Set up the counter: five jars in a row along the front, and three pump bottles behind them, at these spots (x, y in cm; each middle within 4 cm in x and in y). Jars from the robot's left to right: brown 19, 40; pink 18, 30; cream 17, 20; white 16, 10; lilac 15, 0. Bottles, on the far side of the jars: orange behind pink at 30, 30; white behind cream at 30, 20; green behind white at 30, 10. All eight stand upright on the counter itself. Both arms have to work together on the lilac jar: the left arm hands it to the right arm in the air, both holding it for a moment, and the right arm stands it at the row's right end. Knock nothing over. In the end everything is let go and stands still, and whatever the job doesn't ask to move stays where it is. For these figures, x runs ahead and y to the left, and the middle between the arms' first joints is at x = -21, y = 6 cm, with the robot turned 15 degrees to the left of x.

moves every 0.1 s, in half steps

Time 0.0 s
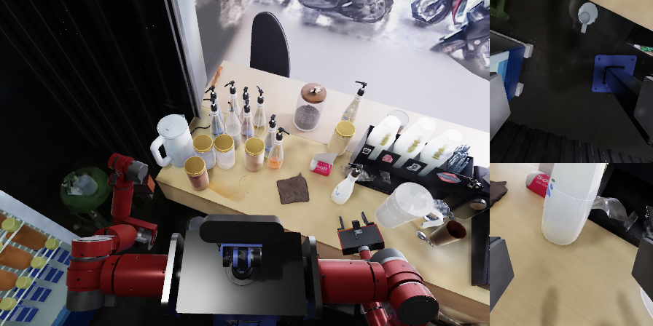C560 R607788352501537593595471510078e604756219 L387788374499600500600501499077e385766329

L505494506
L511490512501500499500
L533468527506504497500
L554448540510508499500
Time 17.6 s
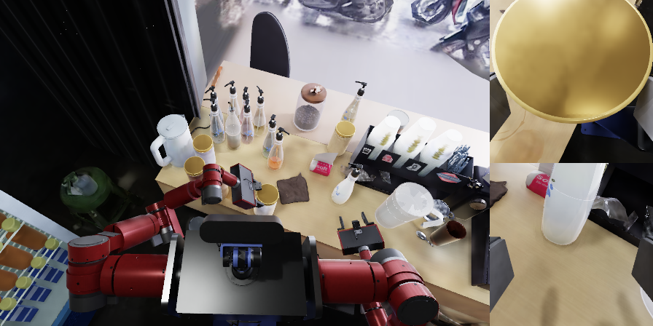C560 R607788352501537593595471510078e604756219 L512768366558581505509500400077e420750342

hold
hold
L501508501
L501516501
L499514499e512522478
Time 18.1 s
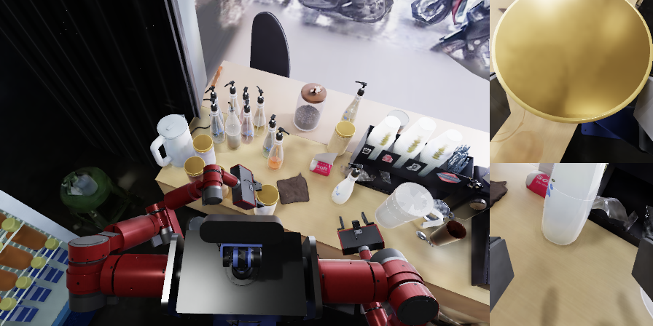C560 R607788352501537593595471510078e604756219 L512770366558581506509501400077e420751342

L497510500e517524474
L497506494497500497514
L489506497
L486506499
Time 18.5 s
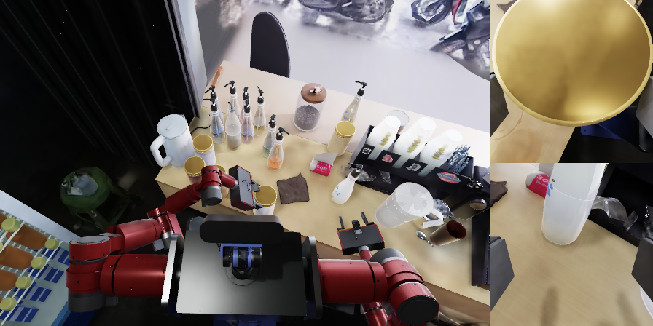C560 R607788352501537593595471510078e604756219 L511771366559581505509500400080e421755338

L486506499e506516483
L486504499e509516481
L490498495
L486492497
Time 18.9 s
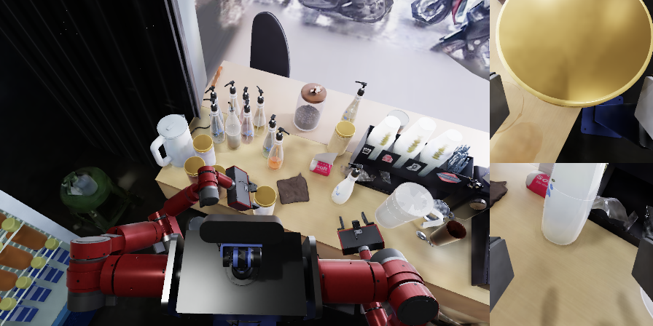C560 R607788352501537593595471510078e604756219 L508771366559581505509500400078e422757336

L483488499
L474474505501490499500e506506492
L467460509501480499500e509506489
L476460506499480496500
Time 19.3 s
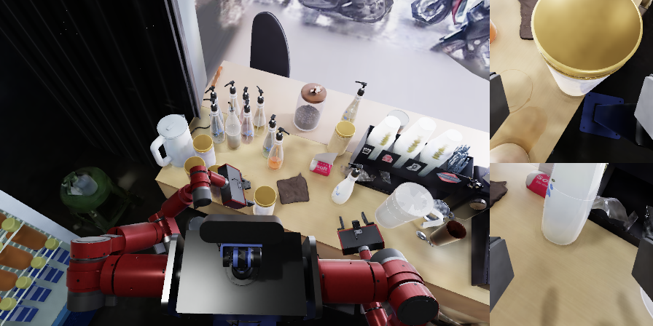C560 R607788352501537593595471510078e604756219 L502765367558580511519500402078e422758335

L481462509502480496500
L490480504501488499500
L500496500
hold
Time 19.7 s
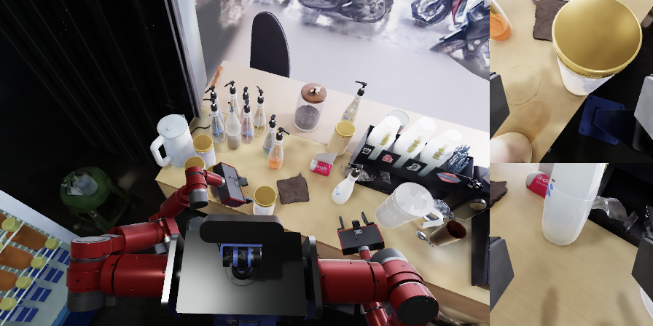C560 R607788352501537593595471510078e604756219 L500761368558580516526500404078e422757335

hold
L483500529499486501500e498496504
L434504602496450507500e494490511
L372506668491410511500e488482519
L324502683491388511500e485476525
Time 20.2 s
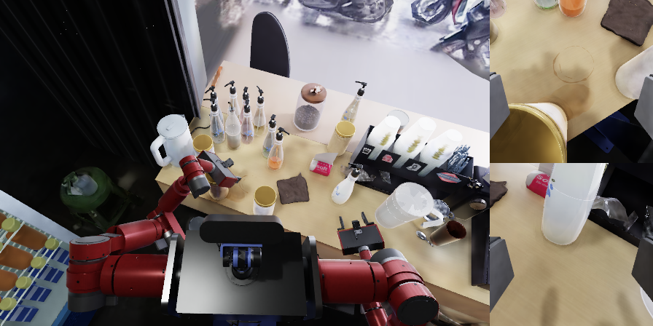C560 R607788352501537593595471510078e604756219 L485762389545583533562498421078e421755337

L300496658493386510500e485476525
L319494608494404505500e488478519
L385494555497442503500e491488511
L458498517500480500500e496496504
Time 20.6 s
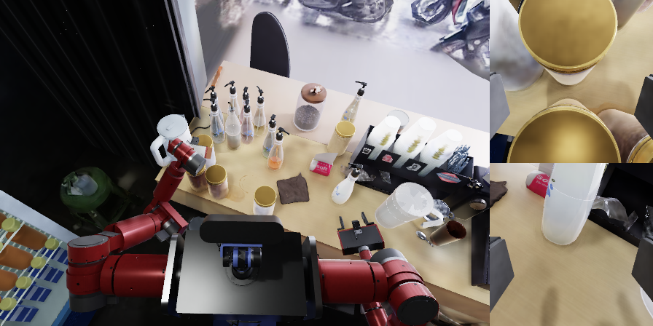C560 R607788352501537593595471510078e604756219 L448761414510586549598500480078e419751341

L494500503
hold
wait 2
R497498503e500502500
R493490510504498502500e500506506
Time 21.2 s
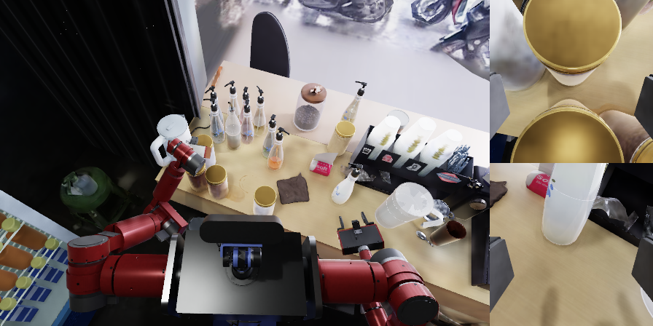C560 R606788353501536593595471511078e604756219 L448762414510586550598500481078e418751341

R485476519510496505500e498512510
R479466528515496508500e498518515
R470456536519494509500e498522521
R462448541521492511500e498528527
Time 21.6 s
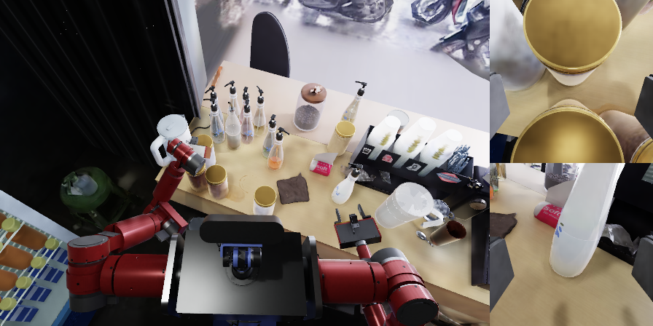C560 R600780359495524597596476511078e604760223 L448762414510586550598500481078e418751341

R450436544525488512500e497532532
R443430542526484514500e497534538
R436426540526482514500e497536544
R425420537528478515500e497538549
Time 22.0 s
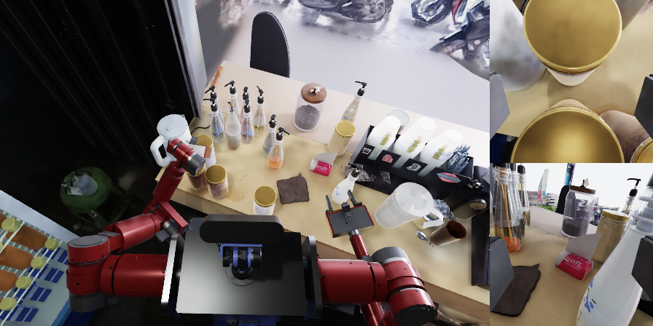C560 R587764368480503598596483520078e603767232 L448762414510586550598500481078e418751341

R415418532526474517500e497538555
R410420527524470514500e496538561
R406424519524468511500e495536565
R401430511519466509500e495534568
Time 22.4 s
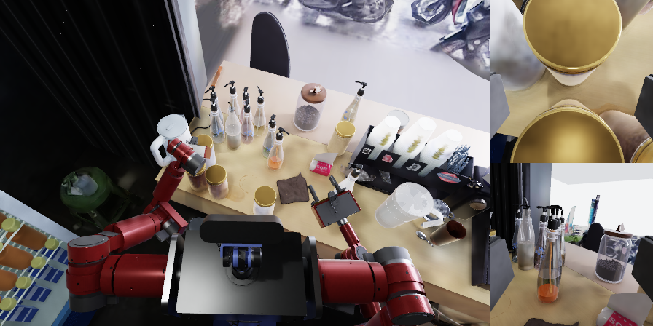C560 R565747373457483589590488541078e602775245 L448762414510586550598500481078e418751341

R392438502515460508500e495532573
R397450498514460503500e494528576
R397462492507460499500e494524579
R398474491502460496500e494520582
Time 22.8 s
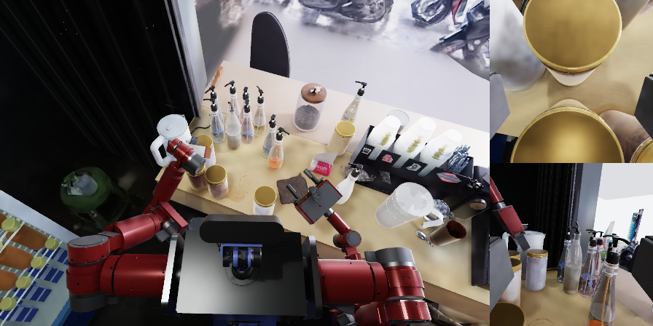C560 R541738371432477570573487567078e601781261 L448762414510586550598500481078e418751341

R406486490499464490500e496514583
R413500491495466486500e496510583
R422512496491470484500e496504583
R432520500487474480500e496500583
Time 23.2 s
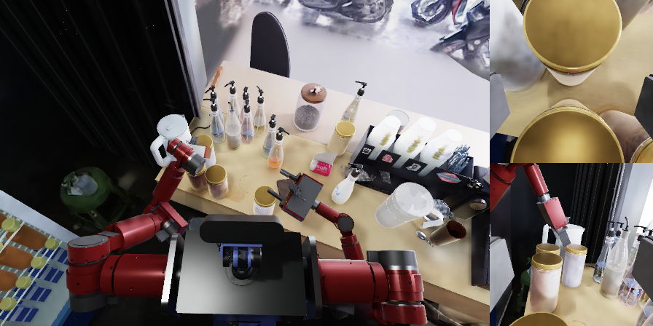C560 R522740369414491551552486584078e600783279 L448762414510586550598500481078e418751341

R443528506484480477500e494496582
R456532514482486475500e496490578
R468536519482490475500e496486575
R481536526481496474500e495484571
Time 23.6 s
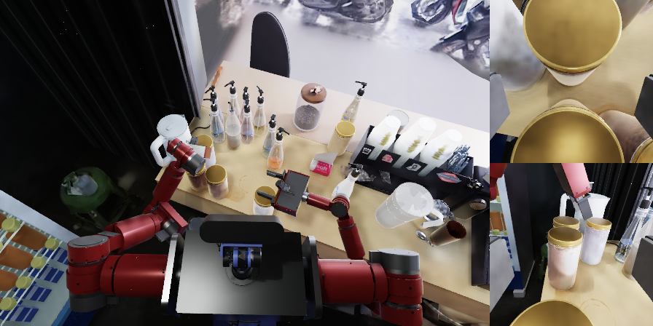C560 R514750372410516541540491591078e599780296 L448762414510586550598500481078e418751341

R492536532481502474500e496480569
R502528537482506475500e496478564
R507528537481510477500e495476559
R513520540485514481500e497478552
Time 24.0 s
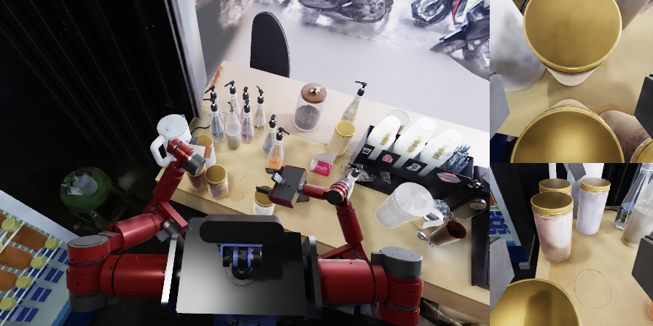C560 R514757380418539542545497589078e598776309 L448762414510586550598500481078e418751341

R517516539486514483500e497478547
R520512536488514484500e496478542
R520506533491514487500e497480535
R517504528492514488500e498482530
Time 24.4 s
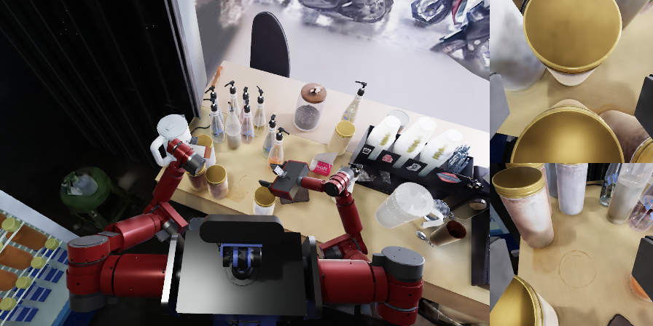C560 R519761387428552547554500584078e598772317 L448762414510586550598500481078e418751341

R515502522495512491500e498484524
R511500515497508494500e498490515
R507500507e498494510
R503500503e500496506
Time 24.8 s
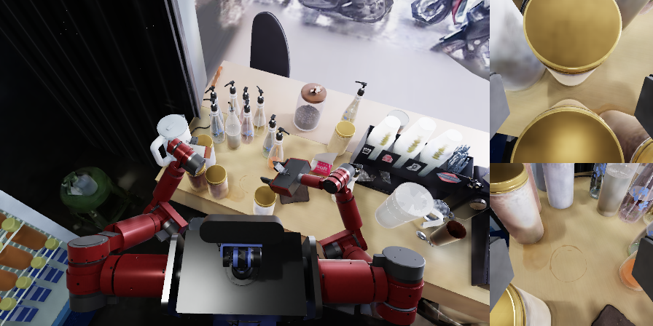C560 R521761390433555549558499581078e598770320 L448762414510586550598500481078e418751341

hold
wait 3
L500510506
L502520511
L502524514
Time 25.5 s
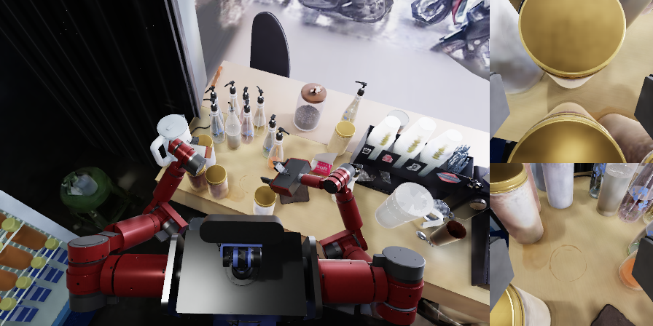C560 R521761390433556549559499581078e598770320 L448764416510586550598500481078e418752341

L501520510
L501520510
L504522513
L502524511
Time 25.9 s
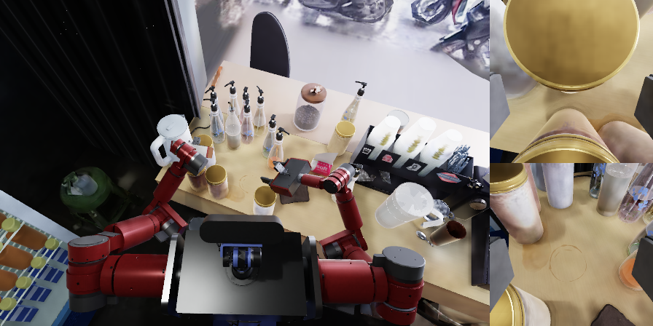C560 R521761390433556549559499581078e598770320 L449769419510586550598500481078e417753341

L501520510
L502510514
L502502520
L502498517
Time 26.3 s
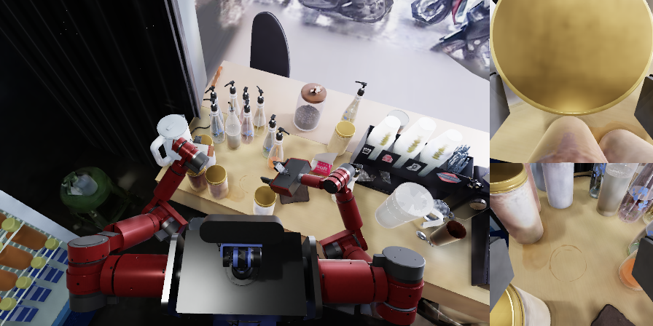C560 R521761390433556549559499581078e598770320 L449771422510586550598500481078e417752341

L504498513
L501500507500500500478
L500500500500500500478
L500500500500500500480
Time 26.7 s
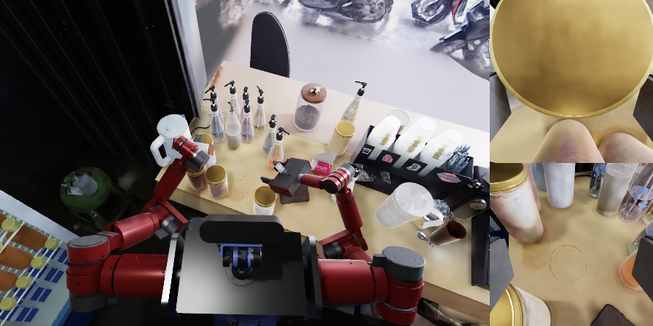C560 R521761390433556549559499581078e598770320 L449771423510586550598500481076e417751342

L500500500500500500480
L500500500500500500480
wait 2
L501496499
L502492496500502500490
L506486495500508500490
L509484495500510500490
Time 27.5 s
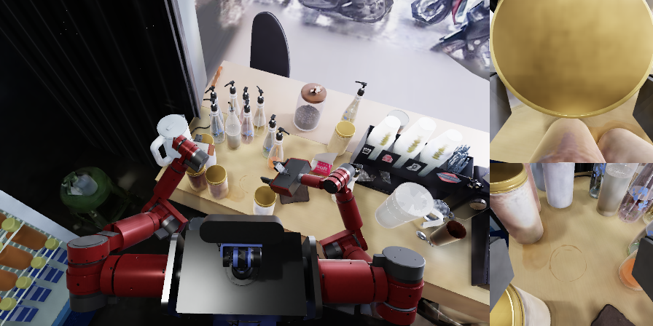C560 R521761390433556549559499581078e598770320 L450769422511587549597500478076e416750343

L510482499500516500490
L511482500500524500490
L510482502500524500490
L511484503500524500490
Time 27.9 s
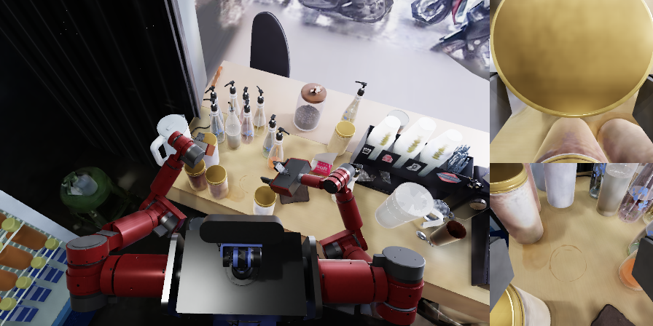C560 R521761390433556549559499581078e598770320 L453766422520587545592500460076e415748345

L511486506500524500490
L510488507500524500490
L510488507501524499490
L508490506501522499490
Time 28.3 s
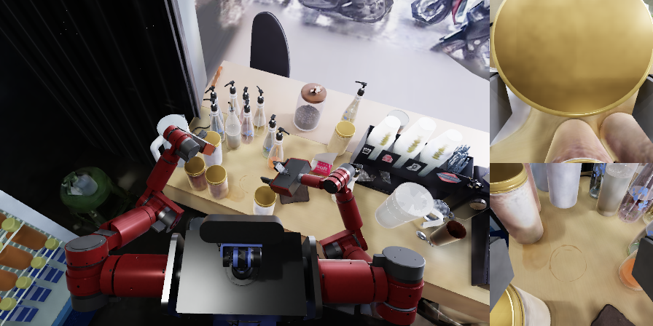C560 R521761390433556549559499581078e598770320 L456763423529587541583499444075e412745347

L504494504501512501490
hold
hold
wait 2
L511500498500506500490e501496501
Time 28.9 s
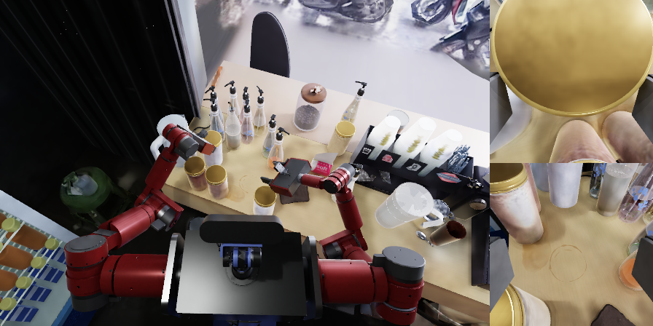C560 R521761390433556549559499581078e598770320 L456763423530587540580500440075e412743348

L541500489499522501490e505486506
L576500479498542504490e511470515
L600500467500558506490e515458519
L608502454500566506490e518448519
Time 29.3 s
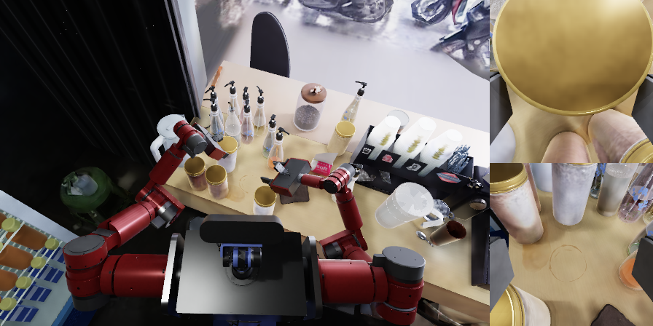C560 R521761390433556549559499581078e598770320 L475764417540588526553501415074e414736351

L605500446498568504490e521440519
L597500443499566501490e522436518
L581498443499558499490e521438513
L563496450499548496490e519444509
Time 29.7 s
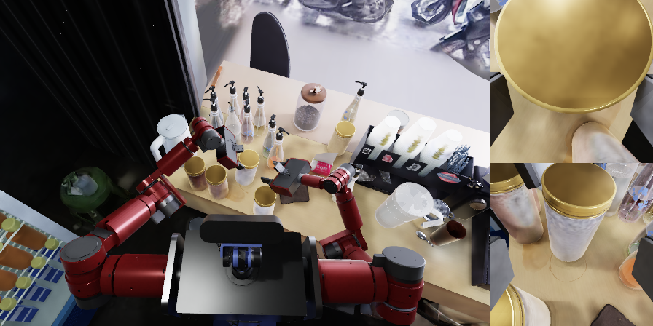C560 R521761390433556549559499581078e598770320 L495764404548588503507500400073e418724354

L547494462499538496490e517450506
L533494474500526497490e514458503
L519494488500514497490e507476502
L504498496e503492500
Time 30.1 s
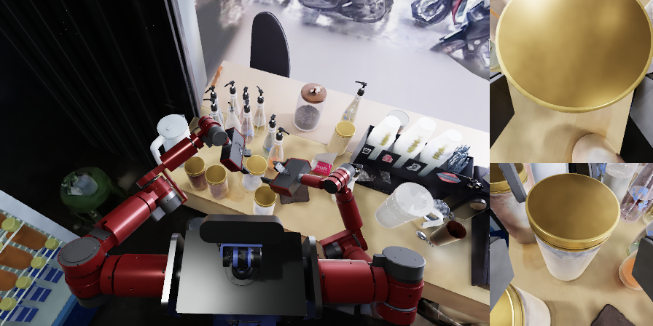C560 R521761390433556549559499581078e598770320 L501763400550587495490500401072e421717355

hold
hold
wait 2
R496506504496500501500
R491510508
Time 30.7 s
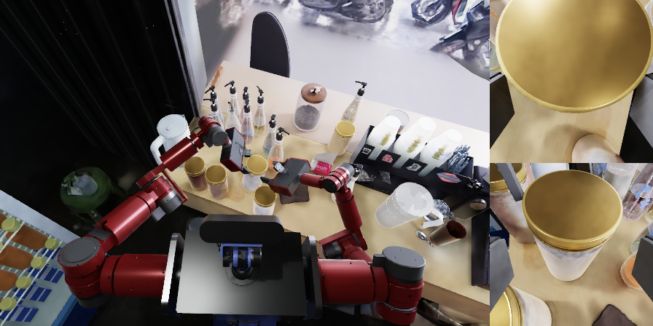C560 R521762391433556548559501581078e597770320 L501763399550587495490500401072e421716355

R490510510497500503500
R491510505
R493510504497500503500
R493510504
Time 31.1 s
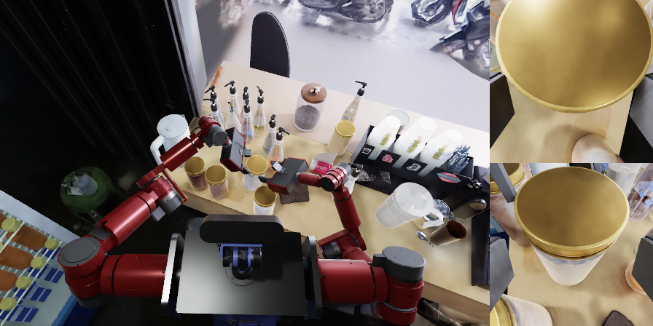C560 R519764392431556547559503581078e597770320 L501763399550587495490500401072e421717355

R494508505e507496504
R496506504497500500500e505496506
R498508504
R496506504497500503500
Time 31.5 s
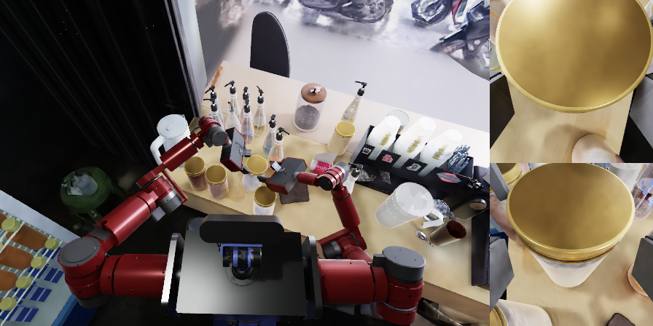C560 R518765393431556546558505581078e597769321 L501763399550587495490500401072e421717355

R496504501
R494502503
R496500504
R494498503
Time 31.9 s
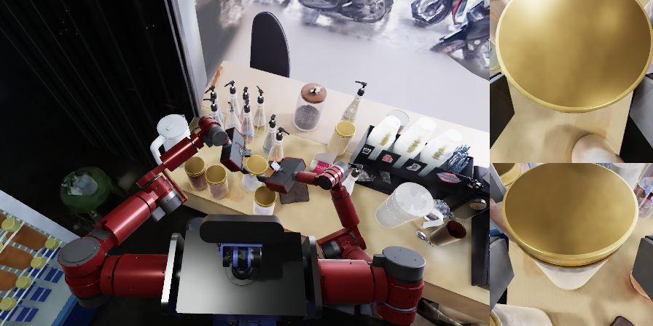C560 R517766394431556546558506581078e596769321 L501763399550587495490500401072e421717355

R494498503
R497500503
R497500503
R494498503
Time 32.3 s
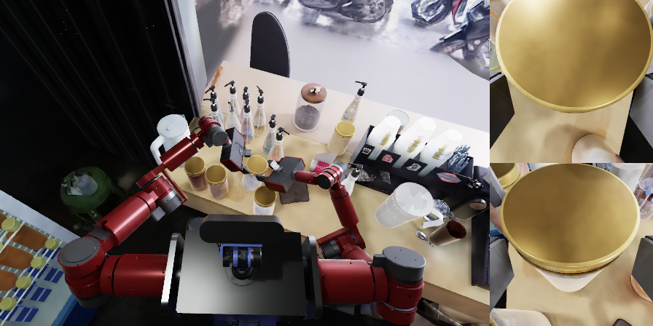C560 R516766394431556546558506581078e596769321 L501763399550587495490500401072e421717355

R494498503
R496500501
R497500503
R497500503
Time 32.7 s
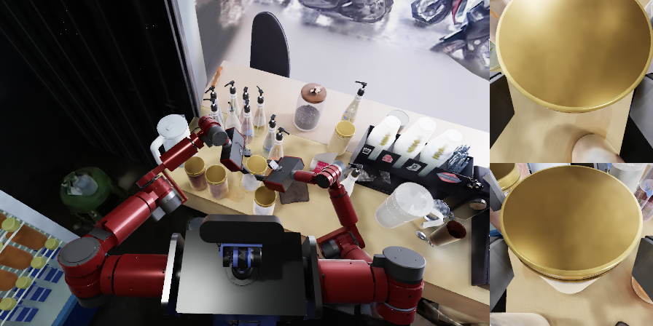C560 R515766395431556546558506581078e595768322 L501763400550587495490500401072e421717355

R496498501
R494498503
R496498504
R499498501500500500478e507496504
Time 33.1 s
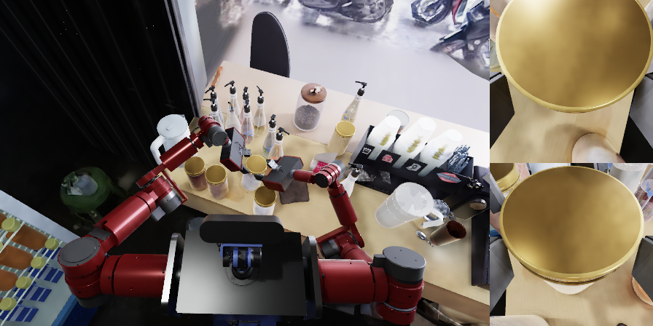C560 R515766395431556545558506581078e595768322 L500763400550587495490500400072e421717355

R499498501500500500478
R500500500500500500479
R500498500501500501479
R499498501501500501479
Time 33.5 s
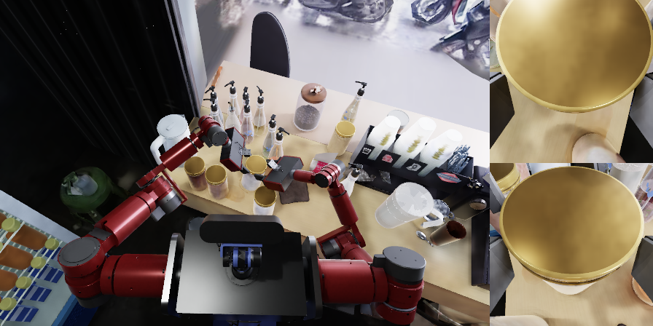C560 R515766395431556546558506581077e596768322 L500763400549587495490500400072e421717355

hold
hold
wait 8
L503498497500500500514
L503498497500500500506
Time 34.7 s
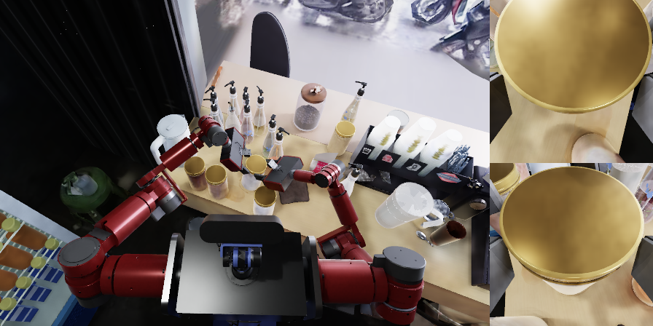C560 R515766395431556546558506581077e596768322 L501763400550587495490500400077e421717355

hold
hold
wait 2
L493496501
L483490502
